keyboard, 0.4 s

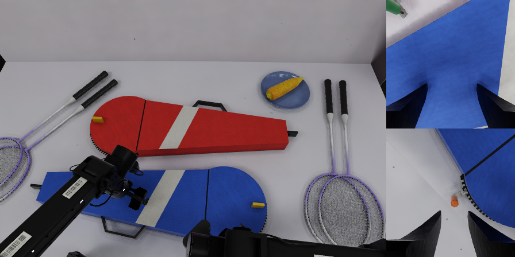R 57 762 89, -12 98 13, 70 0 71, 35. L -197 815 261, 5 99 12, 90 0 -44, 69. Camera 880, 0 85 52, 100 0 0

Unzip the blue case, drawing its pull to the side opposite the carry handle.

R> a1 f9 w1
